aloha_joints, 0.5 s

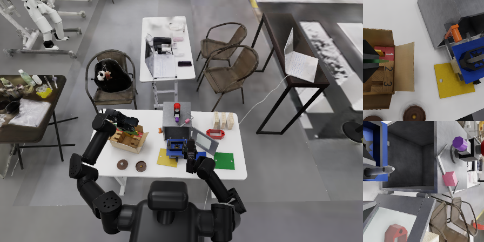R joints -18 -24 29 -124 -67 51 -63, 493 -87 187, 83 7 -55, 8 -100 0, 48. L joints -63 50 -46 -81 -10 7 -92, 550 297 262, 13 -29 -95, -95 23 -20, 5. Camera -106 -48 1380, 56 2 -83, 6 -100 2
[-1.101, 0.876, -0.798, -1.412, -0.177, 0.117, -1.599, 0.05, -0.320, -0.423, 0.514, -2.162, -1.176, 0.895, -1.099, 0.45]

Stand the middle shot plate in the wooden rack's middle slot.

[-1.237, 0.804, -0.955, -1.120, -0.106, -0.031, -1.640, 0.00, -0.316, -0.394, 0.570, -2.109, -1.102, 0.846, -1.065, 0.46]
